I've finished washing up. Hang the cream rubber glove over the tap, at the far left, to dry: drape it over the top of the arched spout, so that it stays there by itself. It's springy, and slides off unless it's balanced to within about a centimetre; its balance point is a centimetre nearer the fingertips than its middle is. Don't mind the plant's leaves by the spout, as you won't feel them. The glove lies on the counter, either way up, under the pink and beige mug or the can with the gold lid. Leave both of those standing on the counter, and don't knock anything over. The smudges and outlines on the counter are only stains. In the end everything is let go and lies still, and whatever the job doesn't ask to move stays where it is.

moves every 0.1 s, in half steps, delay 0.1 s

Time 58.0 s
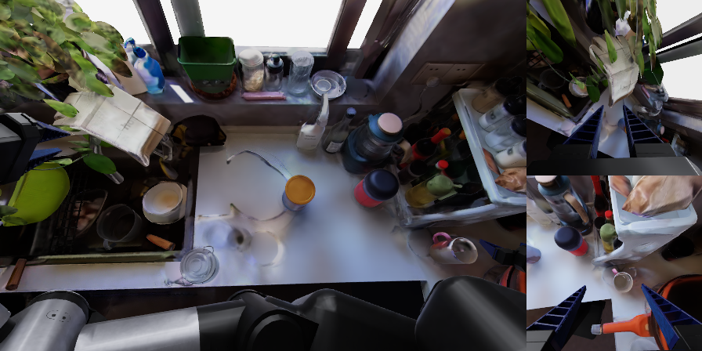C568 R652661270504582556600501491104e663603170 L405614312508578562559446560038e432595231

hold
hold
hold
hold
hold
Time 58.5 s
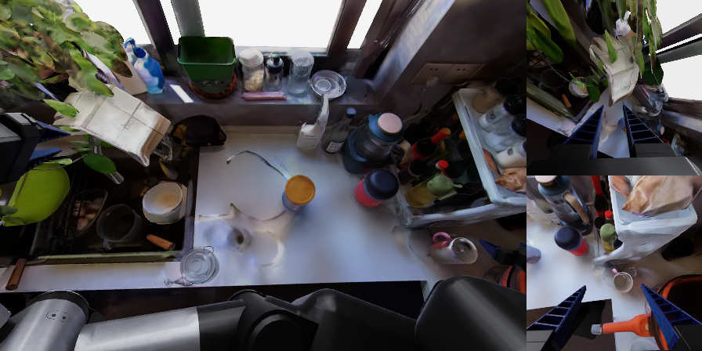C568 R652661270504582556600501491104e663603170 L405614312508578563559446560038e432595231

hold
hold
hold
hold
hold
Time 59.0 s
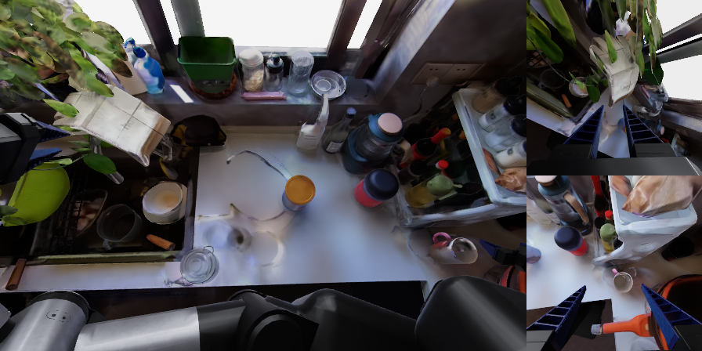C568 R652661270504582556600501491104e663603170 L405614312508578562559446560038e432595231

done
